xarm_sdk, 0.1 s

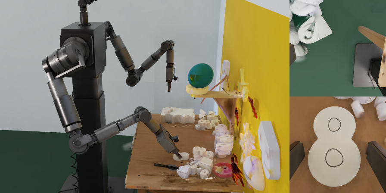R 529 -292 32, 62 13 -77, 21 -98 0, 56. L 456 410 141, 1 -4 -100, -2 -100 4, 80. Camera 522 -1838 896, -10 93 -34, 99 10 0
right.set_servo_cartesian([528.6, -291.6, 32.4, 180.0, -39.5, 12.3])
right.set_gripper_position(593)
left.set_servo_cartesian([456.3, 410.0, 140.7, 177.7, -0.7, -0.9])
left.set_gripper_position(850)

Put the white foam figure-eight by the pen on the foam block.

right.set_servo_cartesian([529.5, -290.9, 21.6, 179.8, -39.2, 12.6])
left.set_servo_cartesian([456.5, 409.9, 140.9, 177.7, -0.7, -0.9])
